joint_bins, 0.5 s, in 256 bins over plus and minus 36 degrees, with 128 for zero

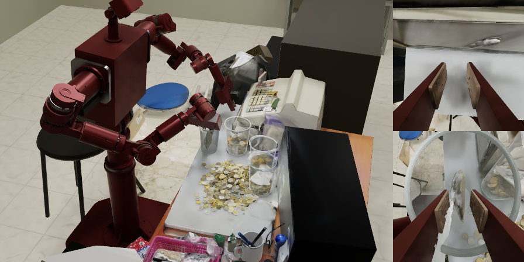R joints 156 -112 -127 -56 46 89 -37, 349 146 123, 0 54 -84, 100 0 -1, 26. L joints 63 45 -44 -119 -24 86 -57, 371 473 57, 42 9 -90, 10 -99 -5, 24. Camera 880 -1475 1280, -28 78 -56, 94 34 0

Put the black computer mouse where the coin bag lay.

134 133 139 107 134 146 137 92 128 128 128 128 128 128 128 85
